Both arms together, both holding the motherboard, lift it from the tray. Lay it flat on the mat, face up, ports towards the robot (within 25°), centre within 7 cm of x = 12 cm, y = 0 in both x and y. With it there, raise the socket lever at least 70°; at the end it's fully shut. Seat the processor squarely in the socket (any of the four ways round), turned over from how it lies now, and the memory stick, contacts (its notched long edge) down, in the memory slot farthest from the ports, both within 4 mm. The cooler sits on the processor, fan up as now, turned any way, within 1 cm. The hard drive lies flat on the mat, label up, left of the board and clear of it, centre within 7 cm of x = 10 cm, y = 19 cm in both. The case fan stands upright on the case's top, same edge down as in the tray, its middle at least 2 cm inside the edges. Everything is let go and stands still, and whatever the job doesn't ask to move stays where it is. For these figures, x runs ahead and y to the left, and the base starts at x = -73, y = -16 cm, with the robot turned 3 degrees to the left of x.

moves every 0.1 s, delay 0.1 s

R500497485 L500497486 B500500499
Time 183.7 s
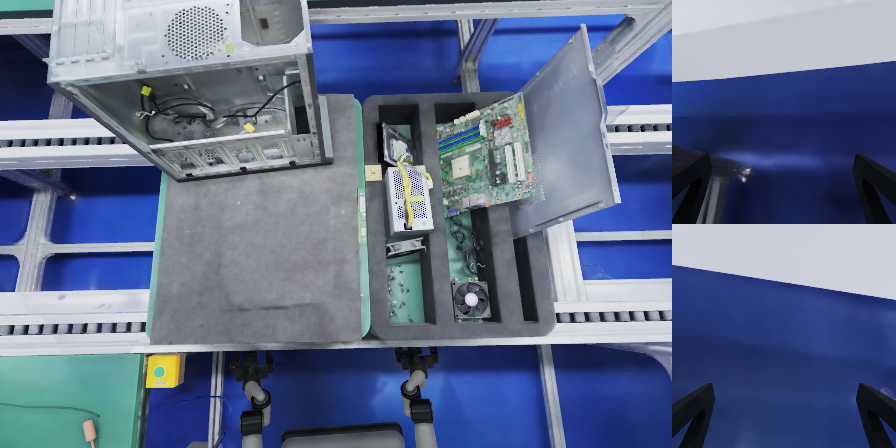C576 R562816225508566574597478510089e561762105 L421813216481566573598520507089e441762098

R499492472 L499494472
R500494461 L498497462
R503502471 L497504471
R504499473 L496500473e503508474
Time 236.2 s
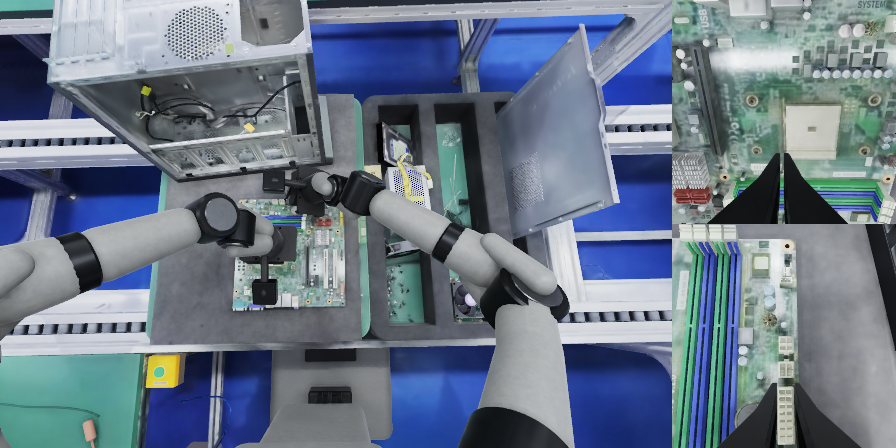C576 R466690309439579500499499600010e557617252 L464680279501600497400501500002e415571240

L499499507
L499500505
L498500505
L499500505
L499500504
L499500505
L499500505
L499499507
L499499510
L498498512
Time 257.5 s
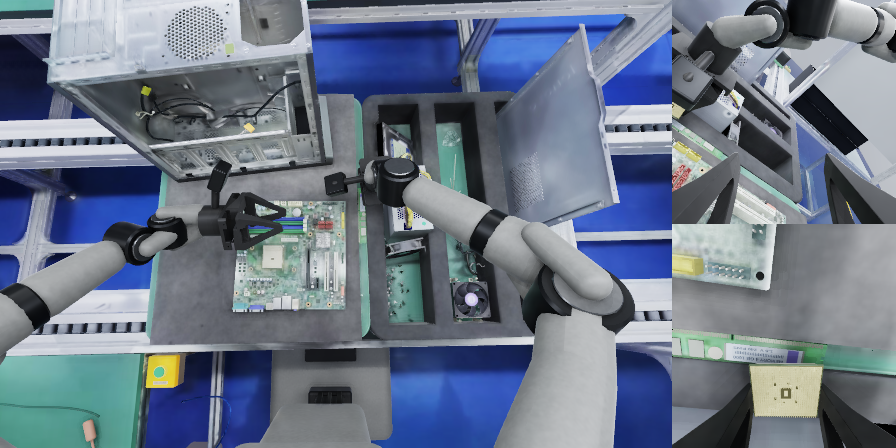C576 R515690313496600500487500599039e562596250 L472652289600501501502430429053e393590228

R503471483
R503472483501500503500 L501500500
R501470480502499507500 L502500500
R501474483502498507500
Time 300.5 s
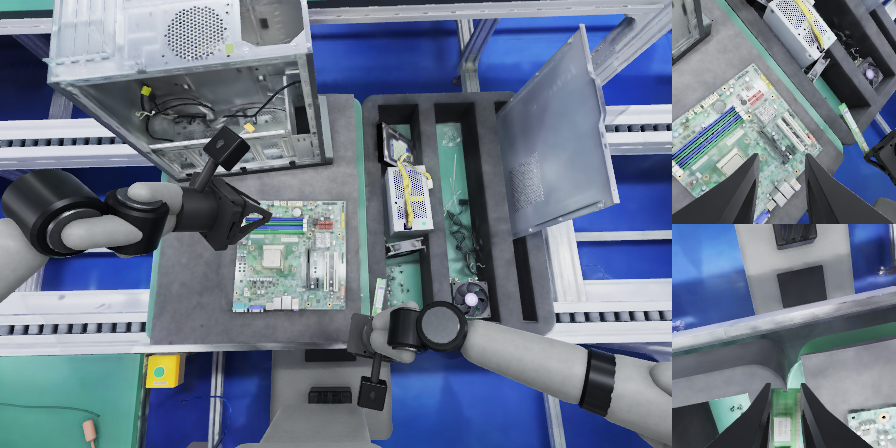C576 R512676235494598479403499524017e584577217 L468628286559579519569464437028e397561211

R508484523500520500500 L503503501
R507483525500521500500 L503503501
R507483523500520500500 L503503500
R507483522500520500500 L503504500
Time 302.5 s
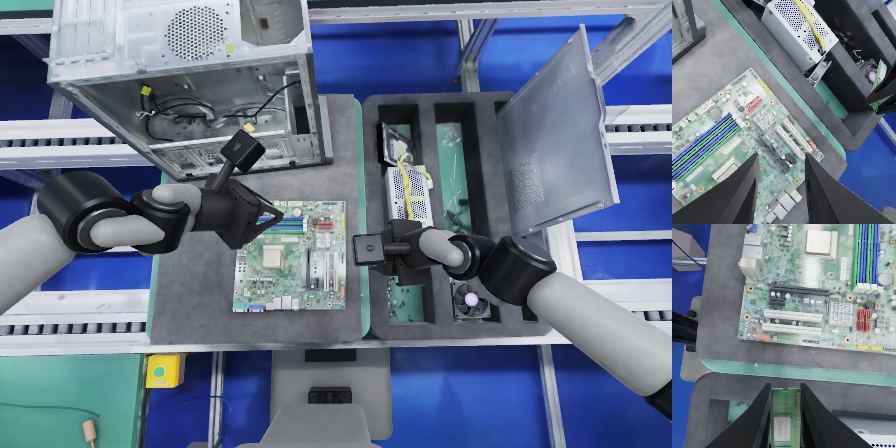C576 R510653270441581493495505600017e584570209 L472632287559578519568464437028e398562215

R494498513495517510500 L502504501
R496498513495516509500 L502504500
R497498513495516509500 L502505500
R496498514495516509500 L502505500
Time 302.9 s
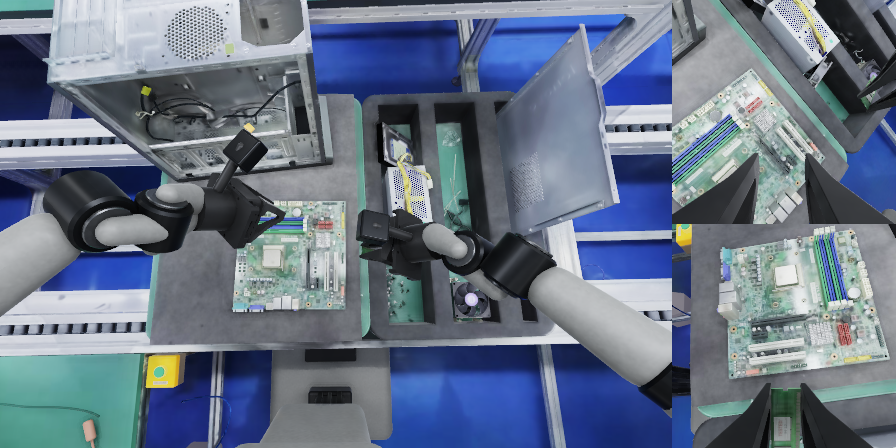C576 R506651275429571502516513598017e585572211 L472633287559578519569464437028e398563216

R496498514495516510500 L503504500
R495498514495516510500 L502504500
R494498513495516510500 L502504500
R495497514495516510500 L502505500
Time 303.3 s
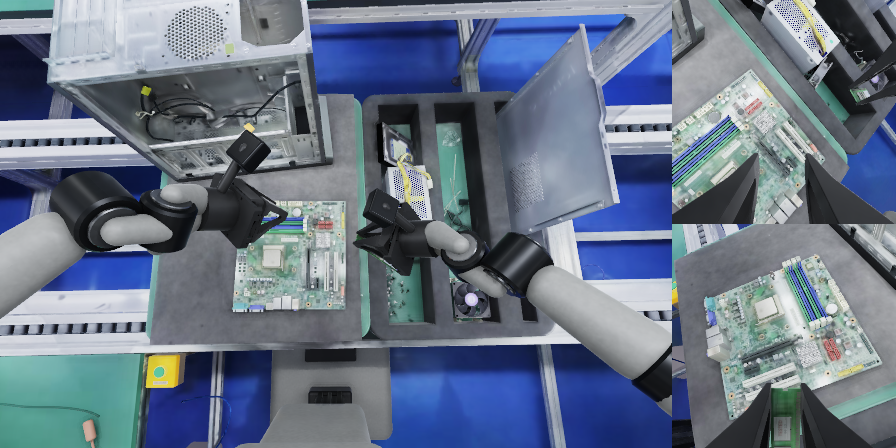C576 R503650281422560514535524590017e586574212 L473634287559578519568464437028e398563217

R495497514495516510500 L502505500
R494497514496516510500 L502505500
R493497513496516510500 L502504500
R492496512495515511500 L502504501
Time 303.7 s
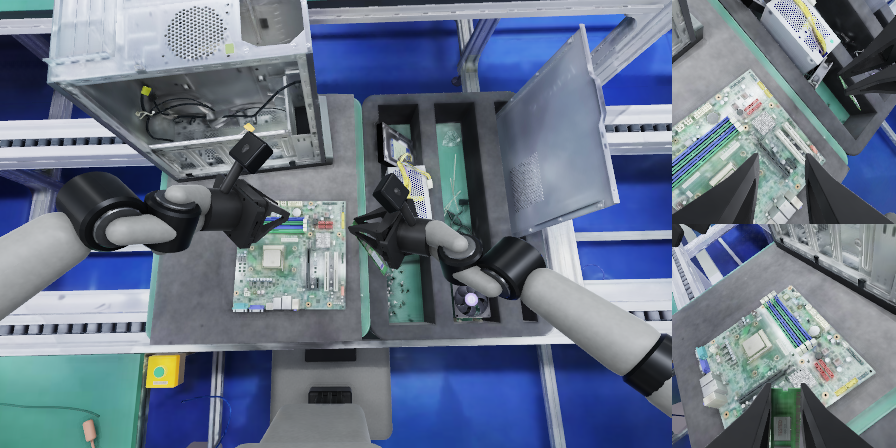C576 R502648287419551530551536578017e586577213 L474635288559578519568464437028e398564218

R492496511495515511500 L502504501
R490496511495515511500 L502505500
R490496510495515511500 L503505500
R491497510495515510500 L503505500
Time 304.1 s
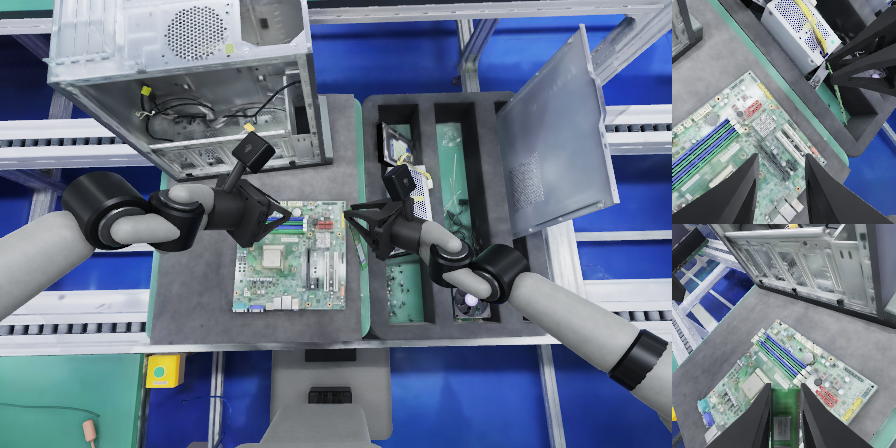C576 R499647293420540545561549563017e587580216 L474636288559578519569464437028e398564219

R491497510495515510500 L502504500
R491497510495515511500 L502504500
R490497510494515511500 L502504500
R490498510494515511500 L502504500
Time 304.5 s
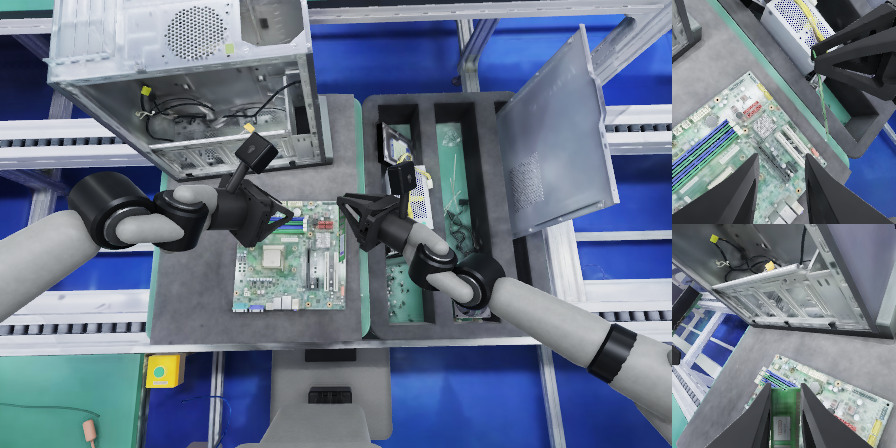C576 R496645298427533560565562544017e587585219 L475636288559578519568464436028e398564220

R491496509495513510500 L502505500
R492497507496511509500 L502505500
R494497506497509507500 L502504500
R495500502498505504500 L501503500
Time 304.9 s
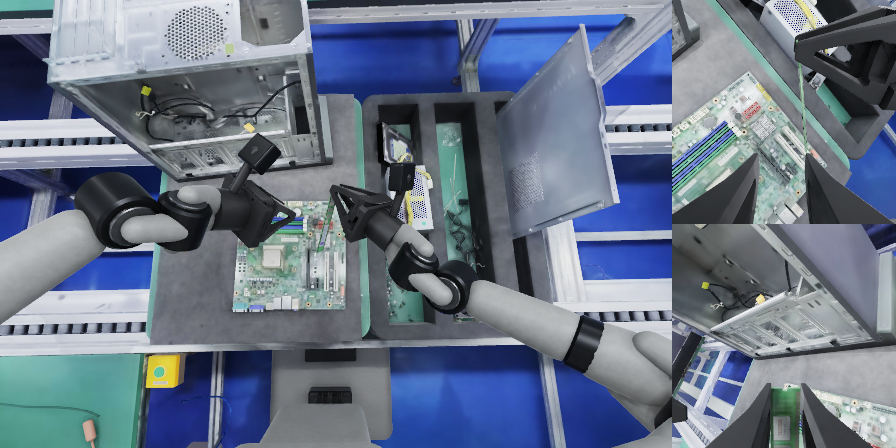C576 R494644302434527570563572530017e586590223 L476637288559578519568464436028e399565220

R496499503498505504500 L501503500
R496498505497507505500e494499509 L501503500
R494497505497507505500e493499511 L501503499
R494497504498506504500 L501502499
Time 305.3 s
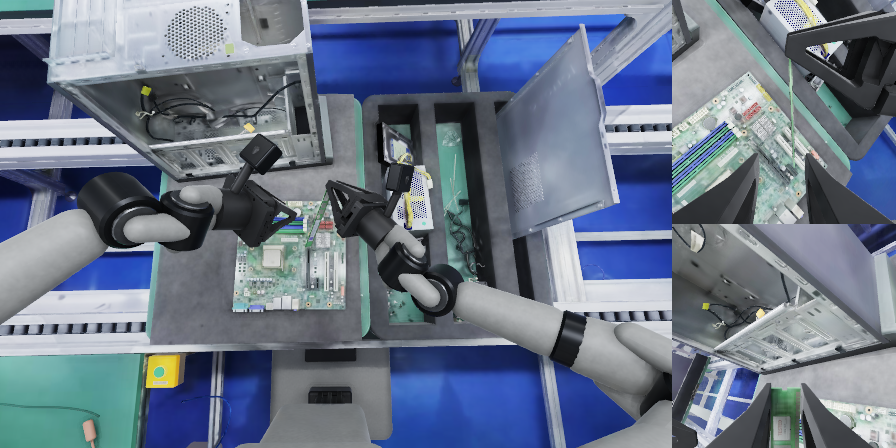C576 R491643303438525574559577523017e584592226 L476638288559578519569464437028e399565221

R500500504498505502500
hold
hold
hold
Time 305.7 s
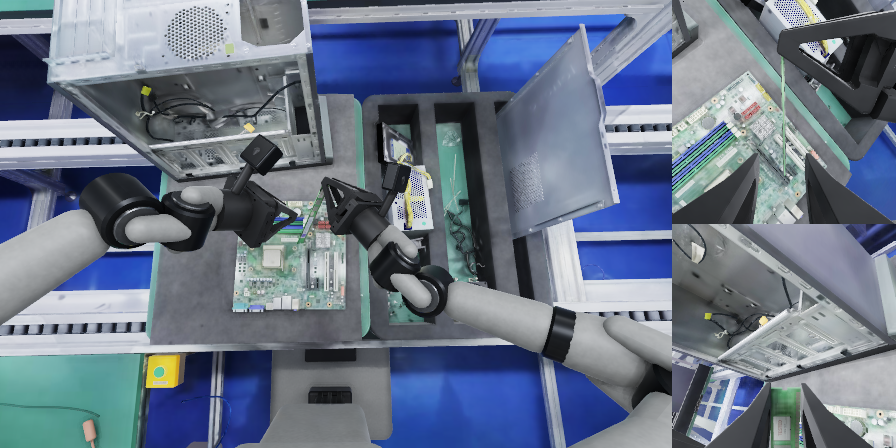C576 R491642304440525576559578520018e583592227 L476638288559578519569464437028e399565222

hold
L506506502499499500500
L512513505
L515516504
L513514503
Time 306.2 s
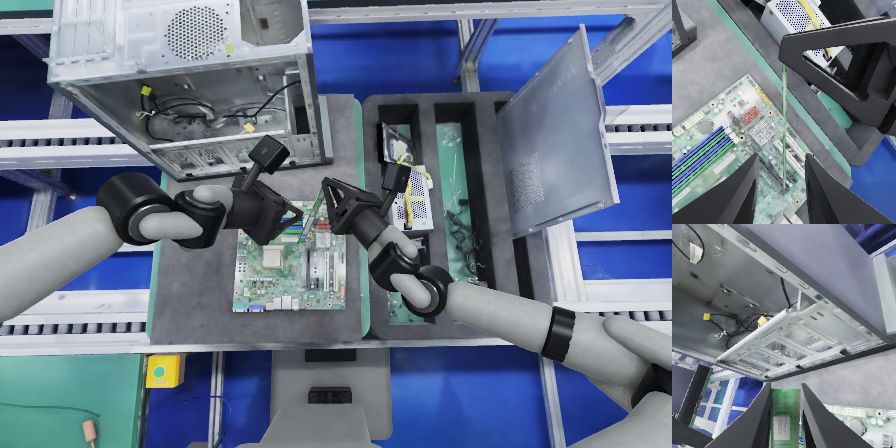C576 R491642304441525576559578520018e583592227 L480643290559579519569463438028e400567225

L509509502
L507508502
L505507502
L505506502
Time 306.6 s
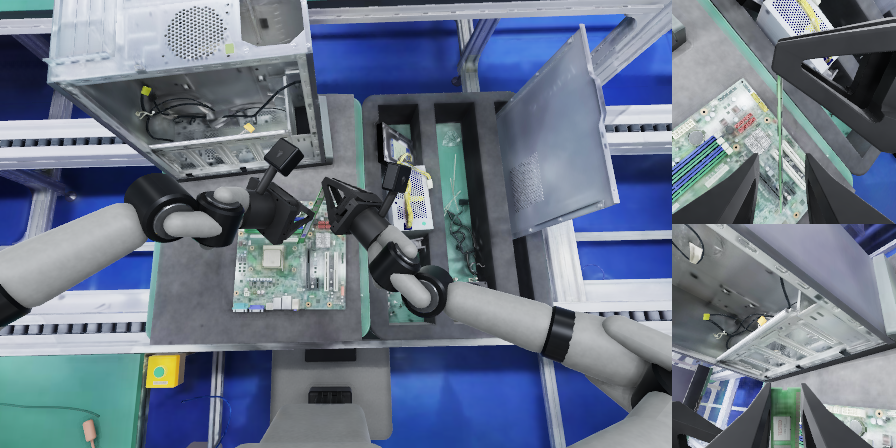C576 R491642304441525577559578520018e583592227 L483646291559578519569463438028e402570229

L502503501
L502503501
L503504502
L504506502
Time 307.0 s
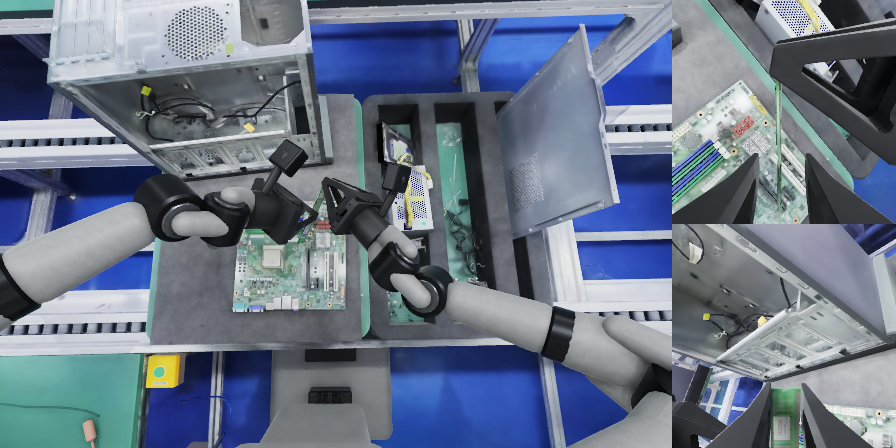C576 R491642304441525577559578520018e583592227 L485648291559578519569463438028e402571231

L503505502
L501503501501500500492e504496501
L500500501501499500492e503495499
L500496501501500500485
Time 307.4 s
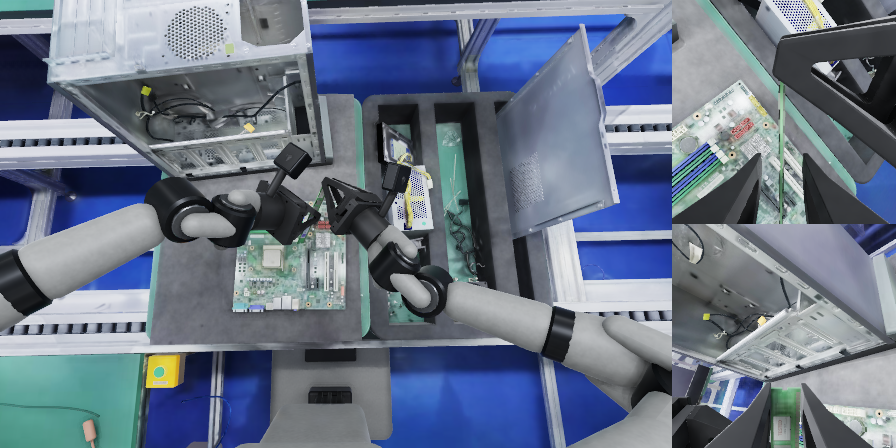C576 R491642304441525576559578520018e583592227 L485652290558579518570462439021e403571232

L502494503501501499487
L501494503501501500490
L501494503501501500494
L500495503
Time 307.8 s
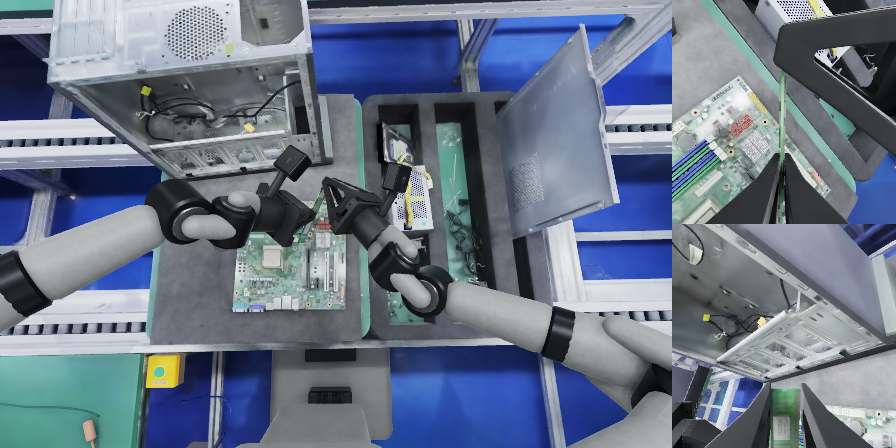C576 R491642304441525577559578520018e583592227 L485651291559579518570462439002e403571232

L500495503
L500496502
L500497502
L500497502
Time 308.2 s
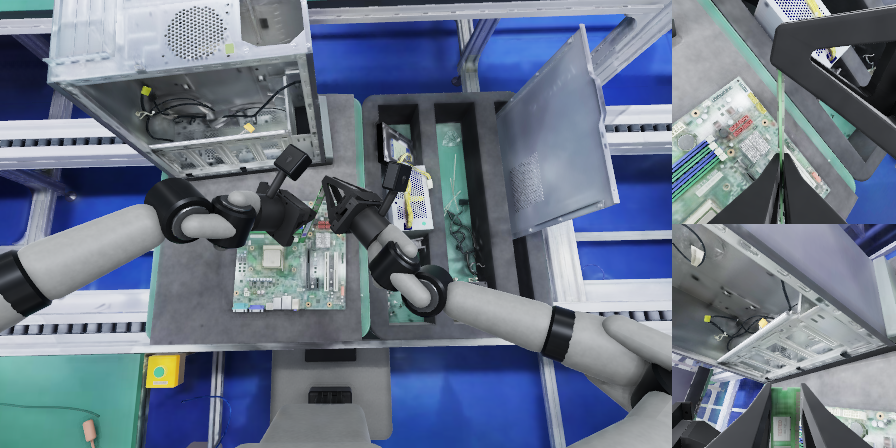C576 R491642304441525577559578520017e583592228 L485651291559579518569462439002e403571232

L500498501
L500498501
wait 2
R500501499500500500520
R500501499500500500520
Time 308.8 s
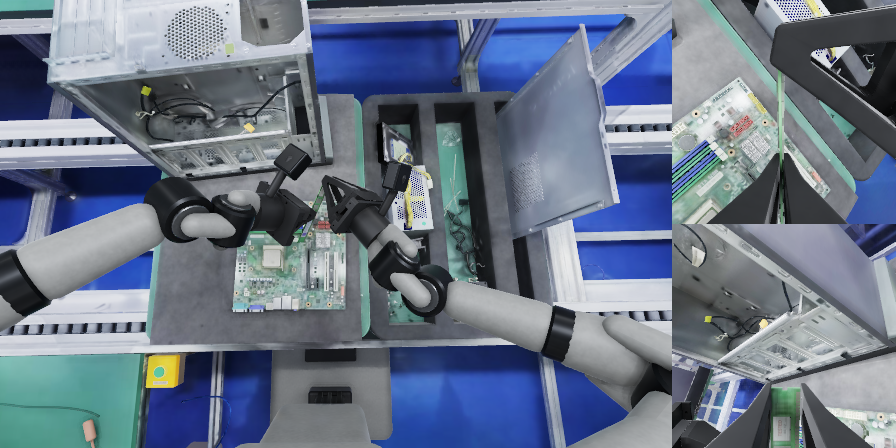C576 R491642304441524577559578520024e583592228 L485650291559579518569462439002e403571232

R500501499500500500512
L499506495
L499505496
L500503498
R505496495 L500502498
R511494489 L500502498
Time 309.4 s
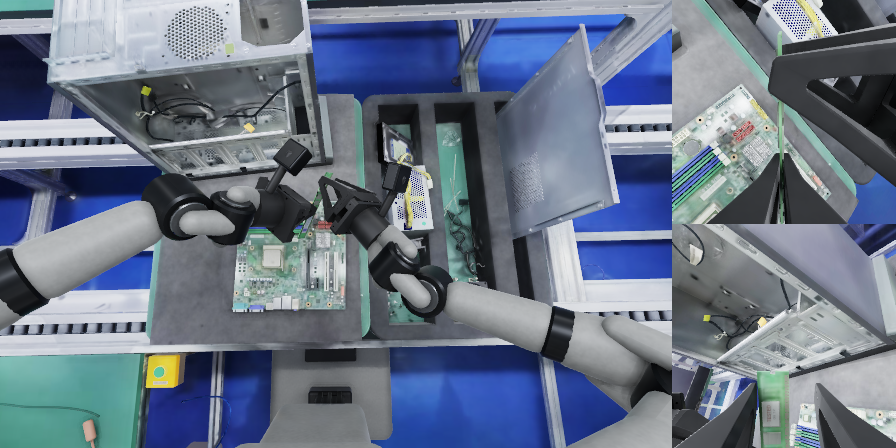C576 R491643304441525577559579519036e584592226 L486649292559578519569463438002e404570232

R515493486500500500525 L499502498
R512492487501500500525
R508492488501500500514e500479487
R506494490e498480490
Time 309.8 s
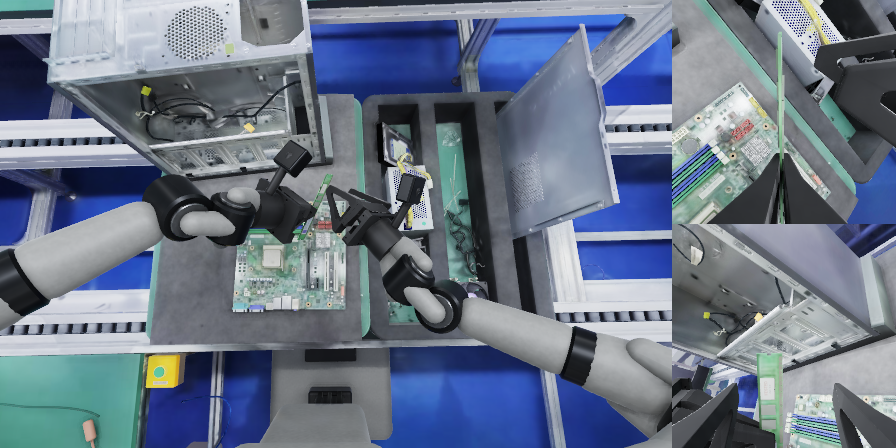C576 R496642297441526576558579518059e586587221 L485649292559578519569463438002e404570232

R506489497
R506489499
R506495495
R504495494
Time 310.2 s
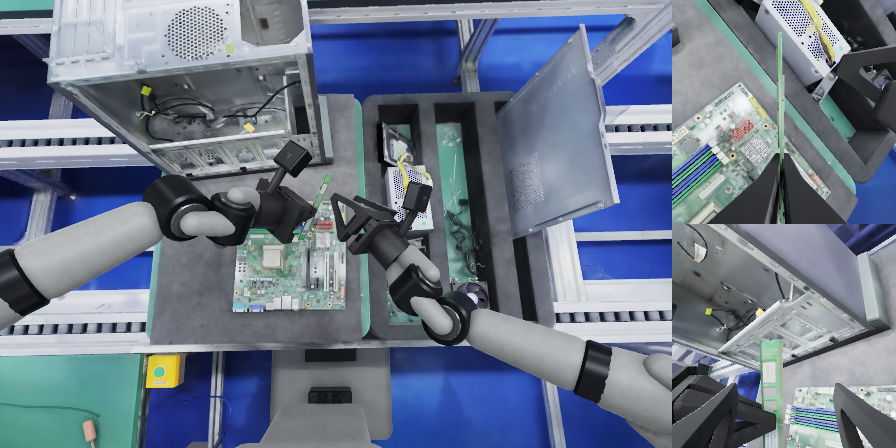C576 R499641295442526577559579518059e586583218 L485649292559578519569463438002e404570232

R503494494
R502494496e497488495
R501495498e497489498
R500492503
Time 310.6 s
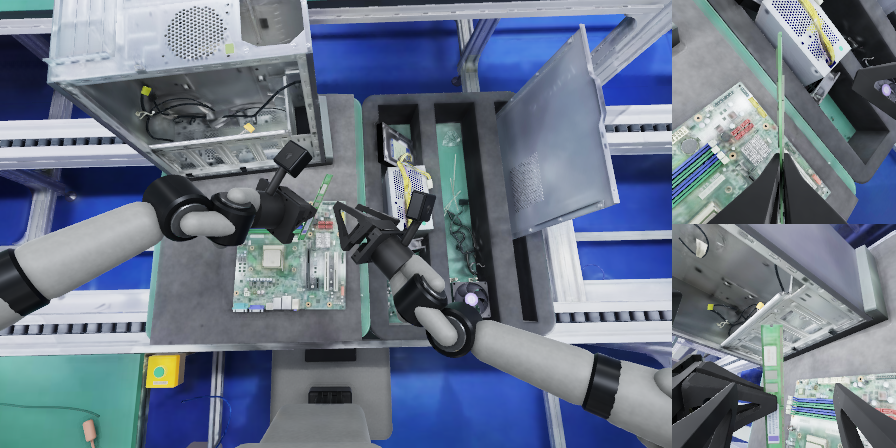C576 R499641292441526576558579518059e586581216 L485649292559578519569463438002e404570232

R501494504
R501496504
R501495504
R501496503
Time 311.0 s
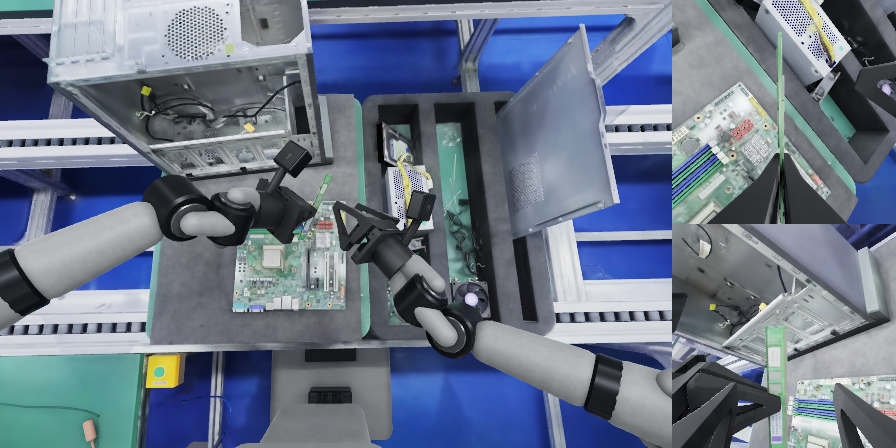C576 R499640292441526576558579518059e586580216 L485649292559578519569463438002e404570232

R500497502
R500498501
hold
hold
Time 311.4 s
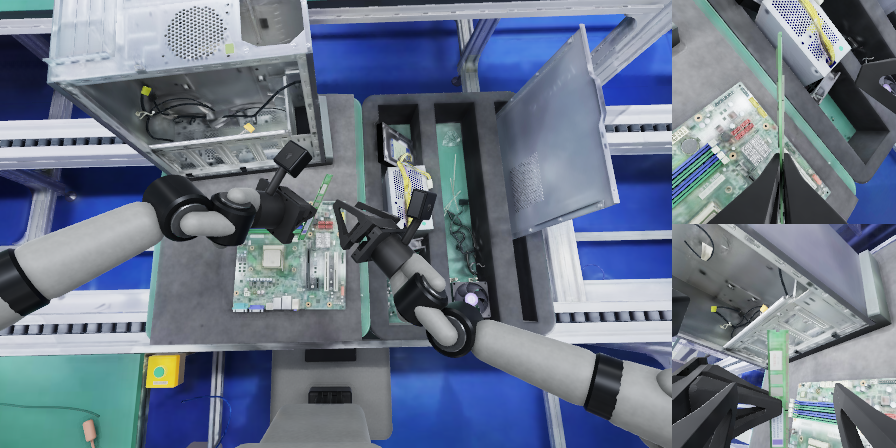C576 R499640293441525577558579519059e586579215 L485649292559578519569463438002e404571232

R507500496501494494530 L495504502501506505498
R513501491502489488530 L489509503502512509498
R520502490503488484517 L486510503502515511498
R519504488502488484500 L487508504502515511498
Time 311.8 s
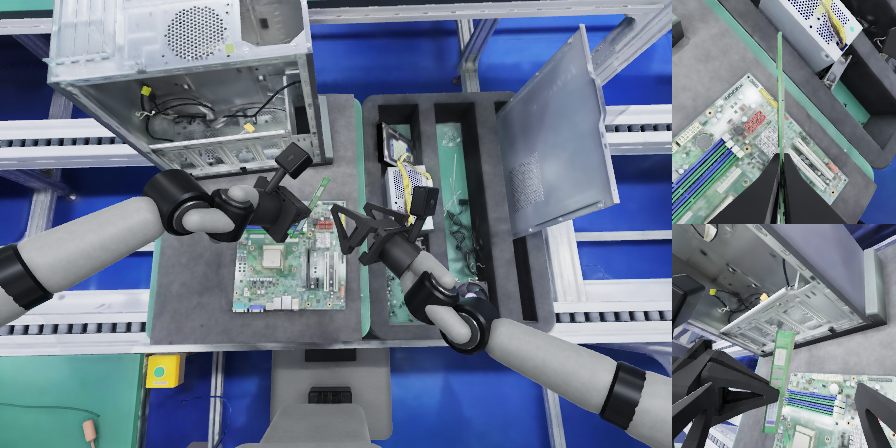C576 R502639291435531570565570530088e586575210 L481654292553584513564471429002e405570234

R518505486502487485500 L488508504502515512498
R518504487502487485500 L488508504502515512498
R519505487501488485500 L488508503502515512498
R518505487501488485500 L486509504501515512498
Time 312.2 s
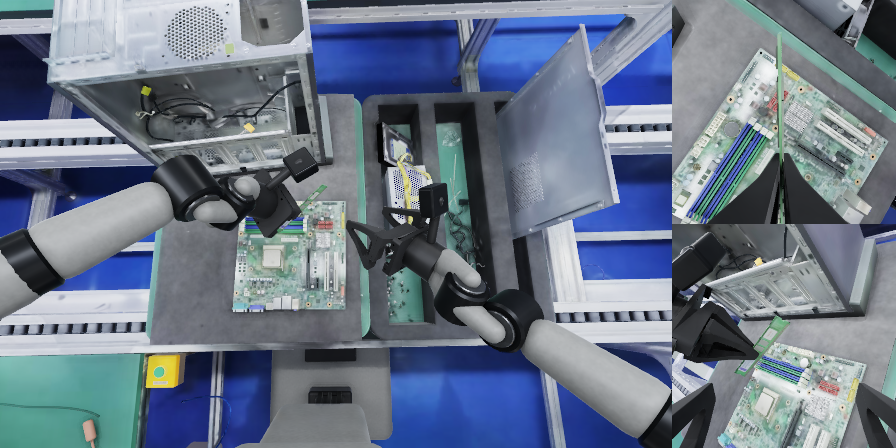C576 R509640286431543558571554545088e585569201 L476658294541591506550483415002e409570236

R518505487502488485500 L486509504501515512498
R518504487502488485500 L486508504502515512498
R519504487502488485500 L486508503502514512498e507499505
R519504487502488485500 L486508505502514512498e507499505
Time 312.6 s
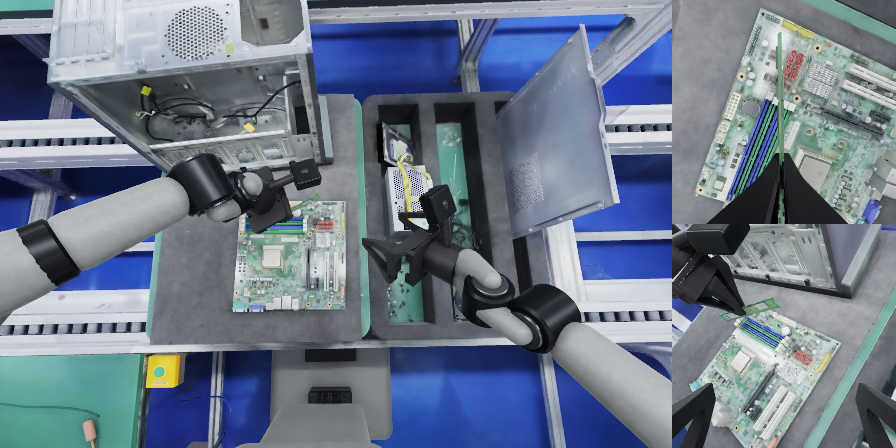C576 R516641281431555547571536561088e584566194 L469663295525597501532492406002e413569239

R519504488501488485500 L486509504501514511498
R518504487501488485500 L487510503501515511498
R519504488502488485500 L487508505502515511498
R519504488502488485500 L489507507503515511498
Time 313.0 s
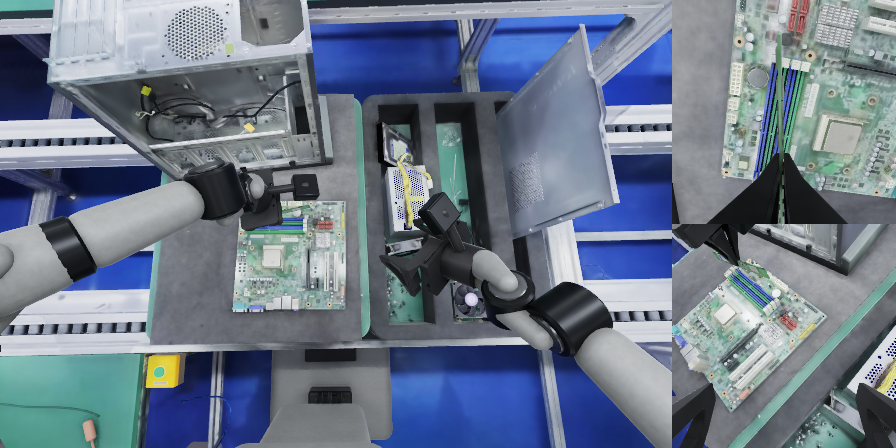C576 R522643277436567537564519575088e583565189 L463668296509600498513497401002e416569241

R520505487501488485500 L489517506502511508498
R520507486500488485500 L490526506501507506498
R523510485498488485500 L492532504500503503498
R525512485497488486500 L495535502
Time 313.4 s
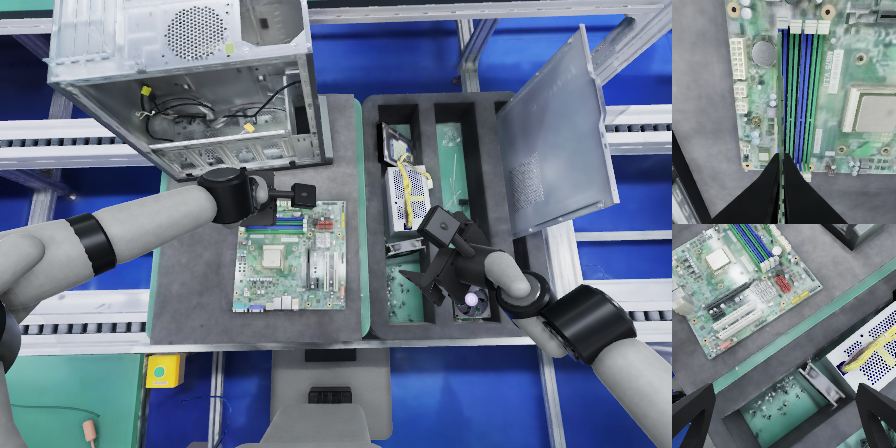C576 R530644272446580527550505586088e582564185 L458678298499600500502500400002e419572244

R528516485496488486500 L499520502
R530519484494488487500 L500506501
R531521483492489487500 L502498502
R530521484492489488500 L502497503
